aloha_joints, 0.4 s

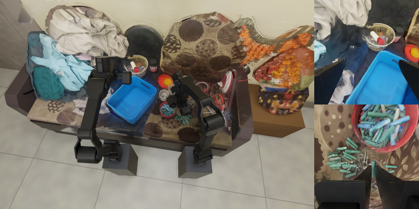R joints 20 101 71 -60 0 -89, 294 -124 72, 0 -1 -100, 94 33 0, 4. L joints -1 71 73 -44 0 1, 354 226 281, 75 0 -66, -2 -100 -2, 86. Camera -174 -15 966, 47 3 -88, 4 -100 -1
[-0.019, 1.231, 1.277, -0.769, -0.006, 0.016, 1.00, 0.354, 1.765, 1.246, -1.052, 0.008, -1.557, 0.05]

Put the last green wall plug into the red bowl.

[-0.019, 1.231, 1.277, -0.769, -0.006, 0.016, 1.00, 0.575, 1.800, 1.267, -1.034, 0.001, -1.248, 0.00]
